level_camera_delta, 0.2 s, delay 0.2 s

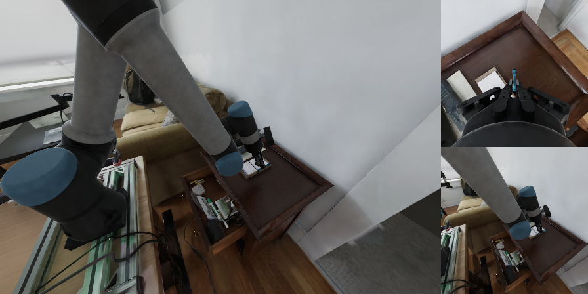R 174 458 420, 41 91 -5, -13 0 -99, 8. Camera 547, -2 64 77, 100 3 0

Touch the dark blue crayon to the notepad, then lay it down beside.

R499500533496500465492
